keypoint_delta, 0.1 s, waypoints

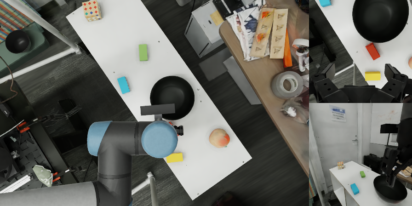R 13 813 -53, 0 100 0, 100 -1 8, 85. Camera 1026, 0 100 4, 100 0 0

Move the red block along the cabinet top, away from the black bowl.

R537557486504500475495500524
